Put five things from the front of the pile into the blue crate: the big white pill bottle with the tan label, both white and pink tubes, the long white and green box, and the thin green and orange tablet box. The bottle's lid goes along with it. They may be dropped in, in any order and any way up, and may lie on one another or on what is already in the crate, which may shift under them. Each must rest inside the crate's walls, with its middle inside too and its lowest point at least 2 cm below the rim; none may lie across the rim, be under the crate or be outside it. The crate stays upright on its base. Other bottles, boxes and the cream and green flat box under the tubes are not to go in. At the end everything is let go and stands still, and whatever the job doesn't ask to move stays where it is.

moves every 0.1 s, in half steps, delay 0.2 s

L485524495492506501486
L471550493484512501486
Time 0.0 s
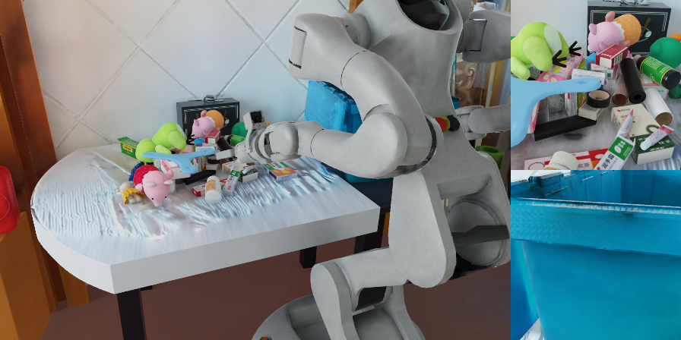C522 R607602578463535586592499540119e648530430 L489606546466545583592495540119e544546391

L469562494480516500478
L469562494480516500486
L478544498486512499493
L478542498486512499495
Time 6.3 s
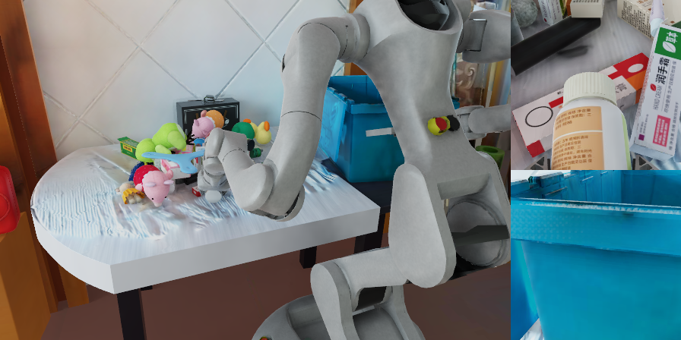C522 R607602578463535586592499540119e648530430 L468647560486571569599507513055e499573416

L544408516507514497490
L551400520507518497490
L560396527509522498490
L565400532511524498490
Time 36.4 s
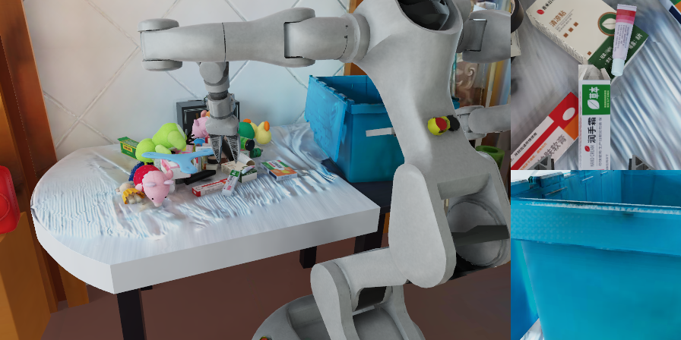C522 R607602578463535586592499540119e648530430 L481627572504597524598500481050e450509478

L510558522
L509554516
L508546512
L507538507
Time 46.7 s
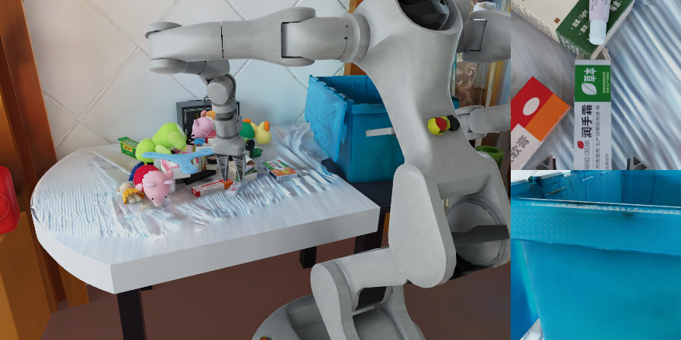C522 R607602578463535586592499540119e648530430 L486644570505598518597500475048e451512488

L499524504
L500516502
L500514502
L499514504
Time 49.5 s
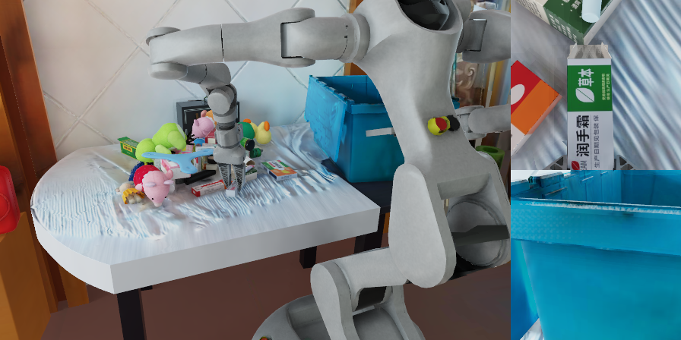C522 R607602578463535586592499540119e648530430 L487648568505598518597500475029e451513488

L512384510503500494490
L520380514505500493490
L531382520506502489490
L536386525506502489490
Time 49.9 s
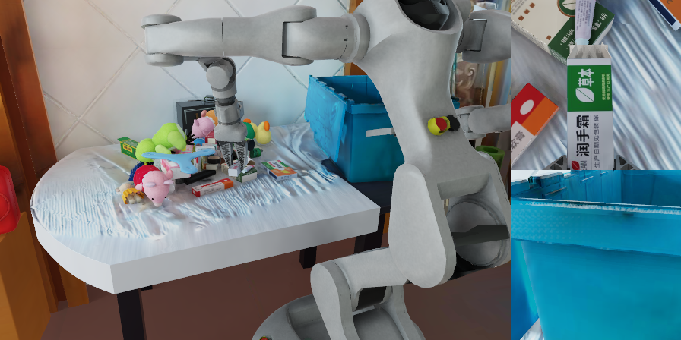C522 R607602578463535586592499540119e648530430 L490628568509598519597496475029e451506483

L548390527504502487490
L551392534506502487490
L556398539506502487490
L562402540507502485490
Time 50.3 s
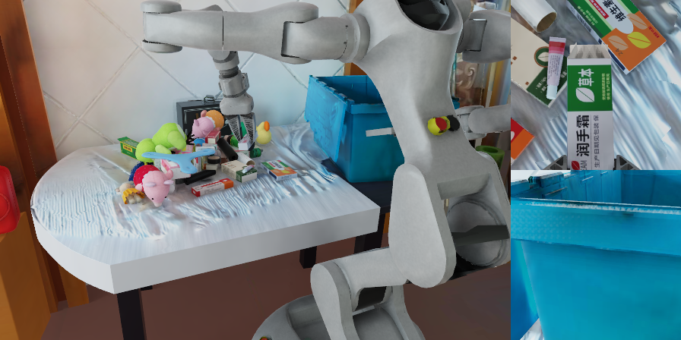C522 R607602578463535586592499540119e648530430 L499606573518596522596488474029e452498481

L567408543507502485490
L573412544507502483490
L578416549509502483490
L585418548509502483490
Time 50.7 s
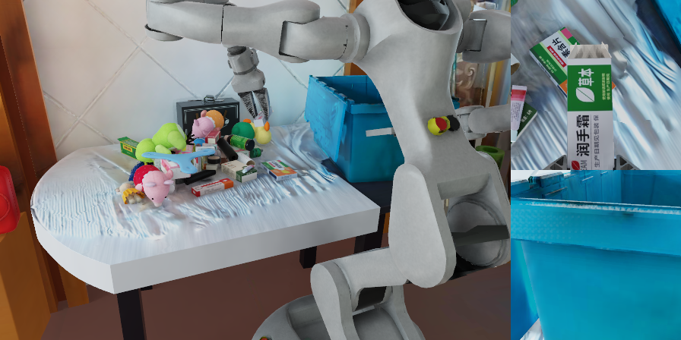C522 R607602578463535586592499540119e648530430 L513588580529592525594478472029e454492485

L589426549507502483490
L588430551507502483490
L578444543506502487490
L569456535506504489490
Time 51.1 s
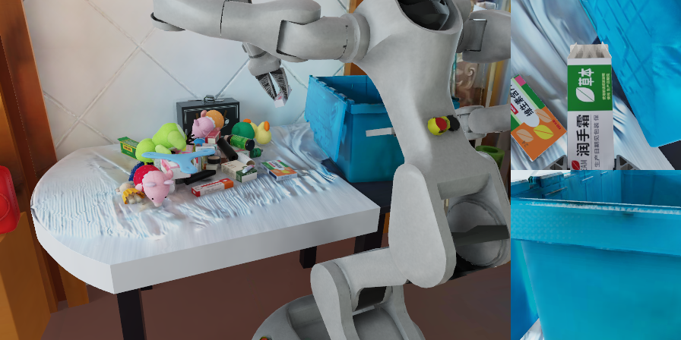C522 R607602578463535586592499540119e648530430 L530573589540587529590468470029e456488490

L561462532506502491490
L564466530504502489490
L566468530504502491490
L566470528504502491490
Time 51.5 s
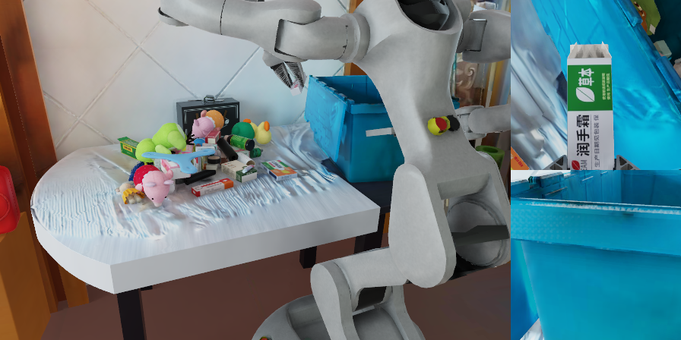C522 R607602578463535586592499540119e648530430 L543565596547582532587463468029e459486497

L568474529504504491490
L568476531504504491490
L568478529504502491490
L570480527504502491490
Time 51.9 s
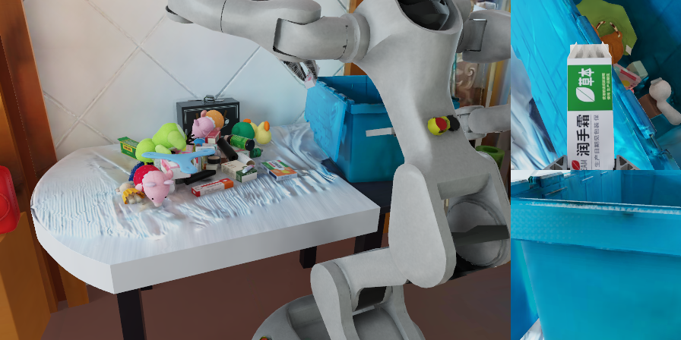C522 R607602578463535586592499540119e648530430 L555559602552578533584459465029e462484503

L572482527504502491490
L570484527501504492490
L573486525501504492490
L577488526503504492490e525518543
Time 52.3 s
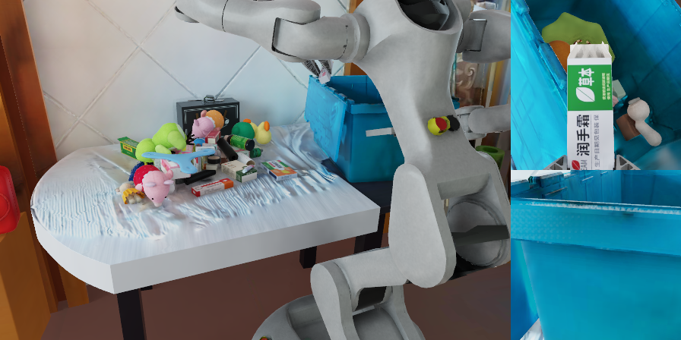C522 R607602578463535586592499540119e648530430 L568556608557574535581455463029e466485510

L575492524503504492490e525522541
L571504523501502494490
L570502527503502496490
L571498525503502496490
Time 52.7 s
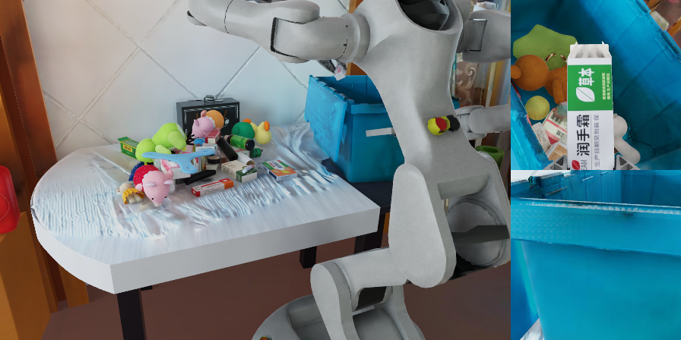C522 R607602578463535586592499540119e648530430 L583554613562571535578452460029e471487518

L571502525503504496490
L571506525505504497490e537522541
L567506522e536524537
L545510512
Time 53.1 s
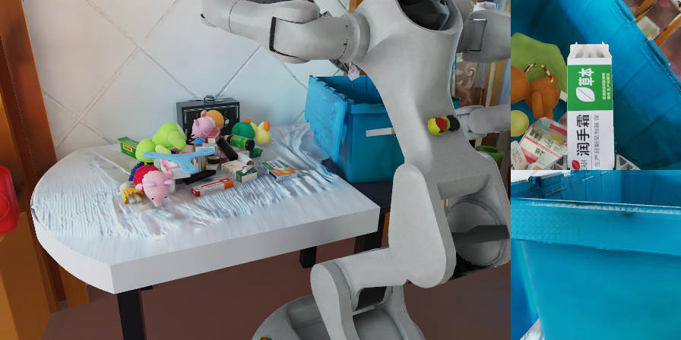C522 R607602578463535586592499540119e648530430 L596554618564569535576450458029e478488525

L535508510
L532504512502502498490
L532506512
L529506509
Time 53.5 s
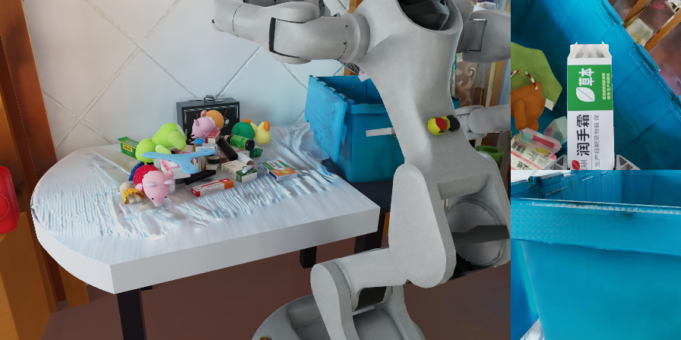C522 R607602578463535586592499540119e648530430 L605555620565568535575450457029e484491530

L523504508
L517502507
L515502507
L513502506
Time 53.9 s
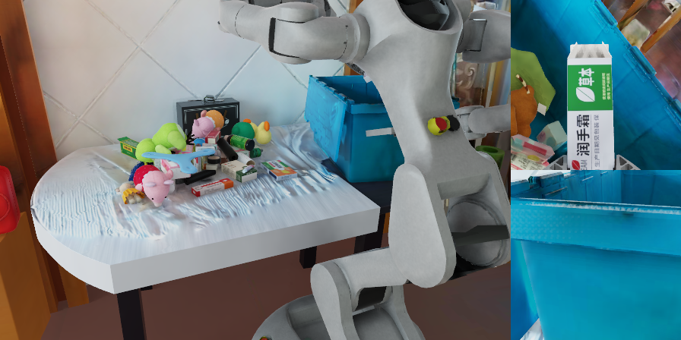C522 R607602578463535586592499540119e648530430 L610556622565567535575450456029e487492533

L511502506
L509502506
L509502506
L507502505
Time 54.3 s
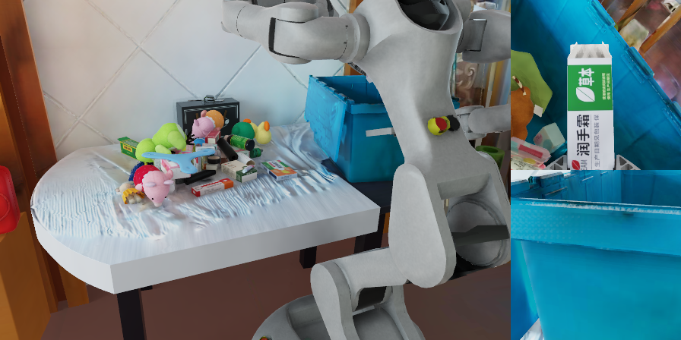C522 R607602578463535586592499540119e648530430 L612557622566567535575450456029e489492534

L504500503
hold
hold
hold
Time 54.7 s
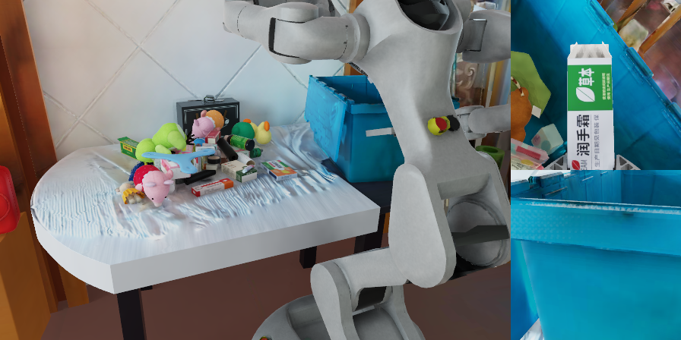C522 R607602578463535586592499540119e648530430 L613557623566567535575450456029e490492534

L500500502502502500528
L500500502502502500528
L502500500500500500520
hold
hold
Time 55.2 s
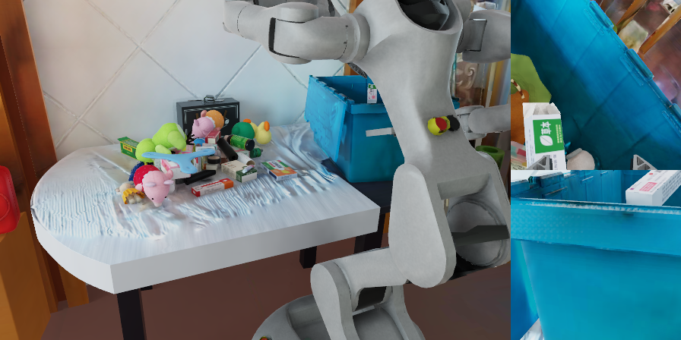C522 R607602578463535586592499540119e648530430 L613557623566567535574450456054e490492534

hold
hold
L471496493499500504500
L441494487499500506500
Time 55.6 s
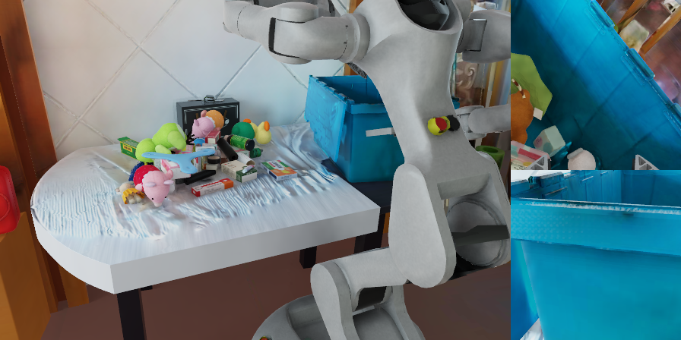C522 R607602578463535586592499540119e648530430 L613557623565567535575450456055e490492534

L439494487501500508500
L439494487501498508496
L432496483499498508500
L428498485499498508500e462502473
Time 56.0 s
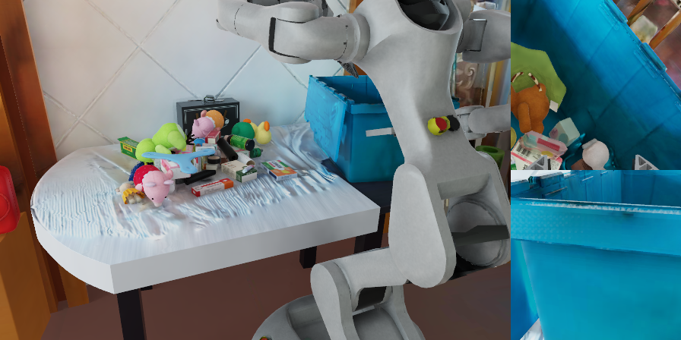C522 R607602578463535586592499540119e648530430 L604557621562570535577453456055e485490531

L426500484498498510500e462504473
L424508480498500510500
L429508479499500508500
L428506483499498508494
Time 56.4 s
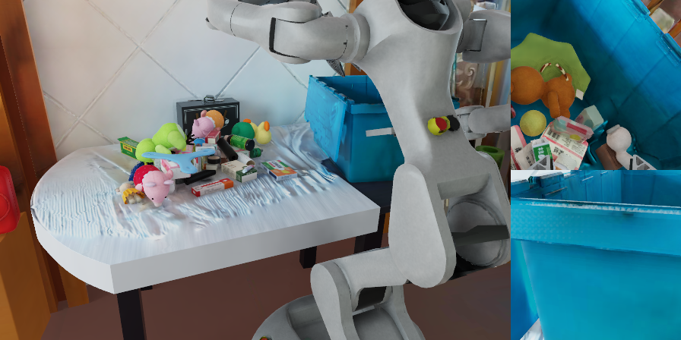C522 R607602578463535586592499540119e648530430 L590557619558573536580458458052e479490526

L426506484498498510494
L426508482498500510500
L428510481498500510500
L426514482500500510500
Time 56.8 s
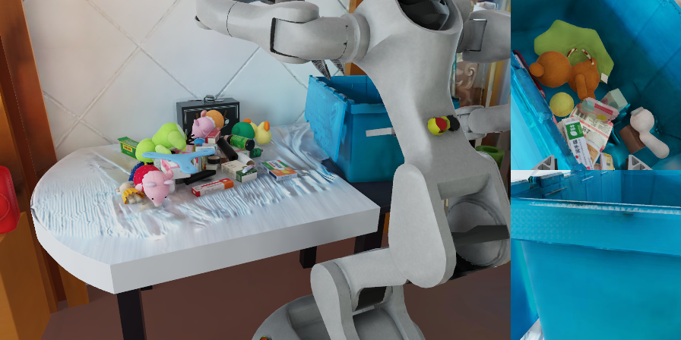C522 R607602578463535586592499540119e648530430 L576559615553577535583462459046e473489521

L428514483500498510500e472510473
L428516481498498510494e474510473
L427524478496500509494
L428524481498500510500
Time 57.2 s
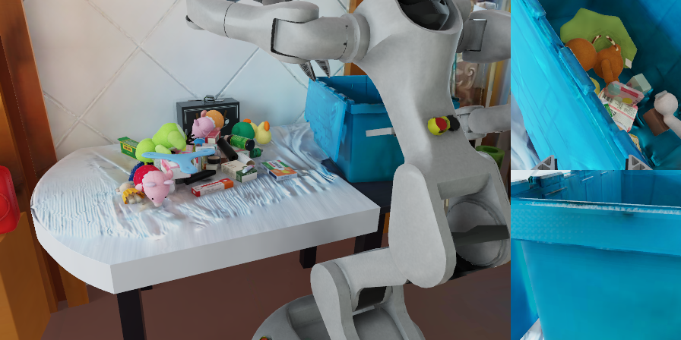C522 R607602578463535586592499540119e648530430 L563561612548580535585467460045e468489515

L430524481498500510500
L431526479496500509500
L433526480496500509500
L432528482496498509495
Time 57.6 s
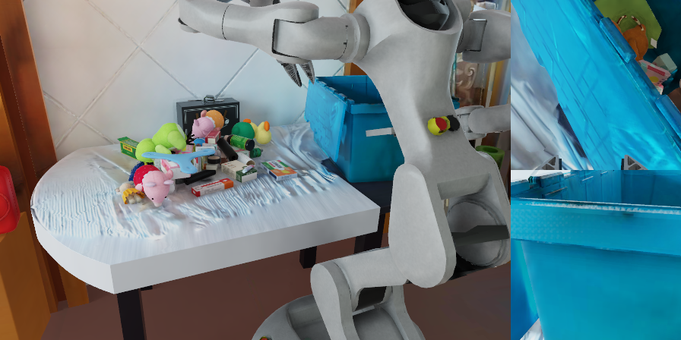C522 R607602578463535586592499540119e648530430 L549566608542584534588472461040e464490510

L433532480496498509495e487494473
L435532480496500509500e489492474
L434526482498500510500
L435532480498500510500
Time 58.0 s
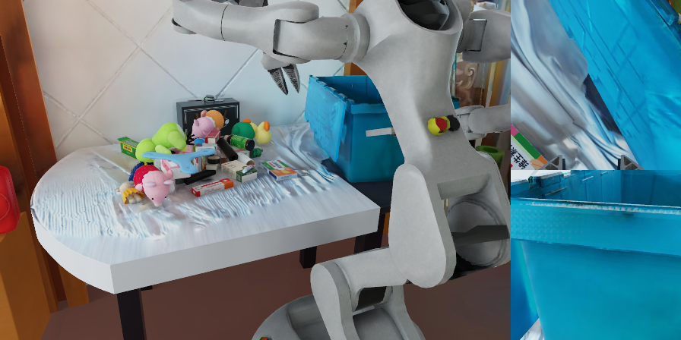C522 R607602578463535586592499540119e648530430 L536573605537587532590476463035e462491506

L439538479496500509500
L441542477496500509500e493496480
L439544477494500511500e493492480
L442530485498500510500
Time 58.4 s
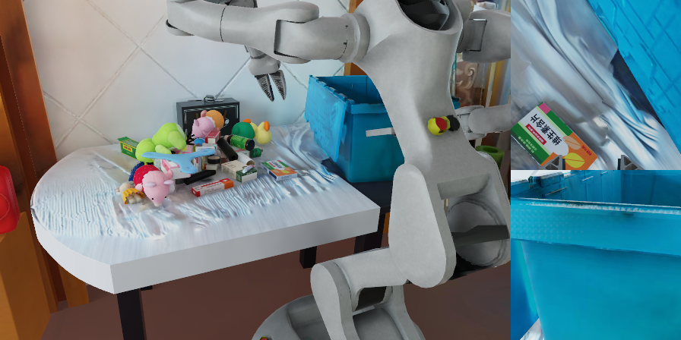C522 R607602578463535586592499540119e648530430 L524580601531590530591481463035e459492502

L444538484496500509500
L445550478494500509500
L449550477494500509500e498494489
L451554477494500511500e499490494
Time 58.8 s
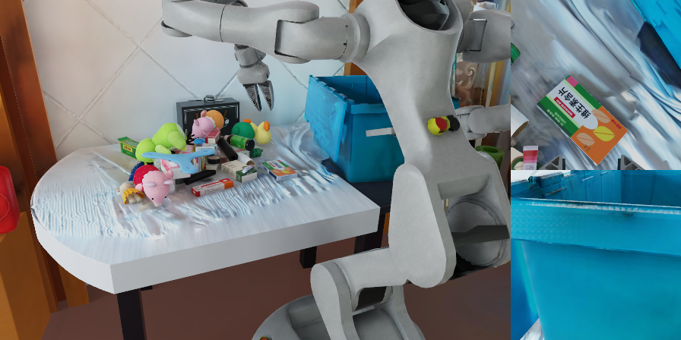C522 R607602578463535586592499540119e648530430 L513588598525593528592486464035e458492500

L451538491498500512500
L455544488496500509500
L461556481494500509500
L463562479492500511500
